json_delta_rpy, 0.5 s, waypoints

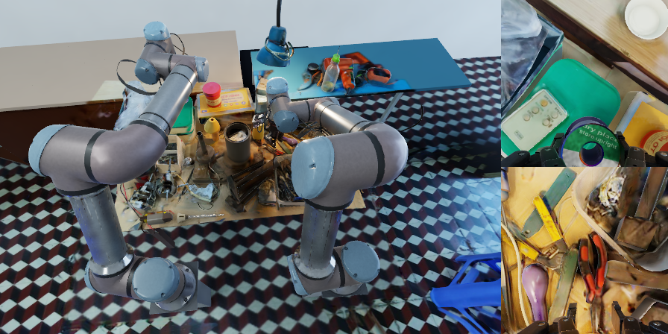R 540 -133 76, -6 -6 -100, -67 74 0, 40. L 714 262 214, 8 -2 -100, 58 -81 6, 57. Camera -118 30 1006, 50 -3 -86, -8 -100 -1

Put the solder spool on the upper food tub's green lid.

{"right": {"position": {"x": 1.7, "y": 6.1, "z": -33.2}, "rotation": {"roll": 0.1, "pitch": -0.1, "yaw": 0.0}, "grip": 0.46}, "left": {"position": {"x": 44.2, "y": 67.4, "z": -3.2}, "rotation": {"roll": 0.2, "pitch": 0.1, "yaw": 3.5}, "grip": 0.20}}
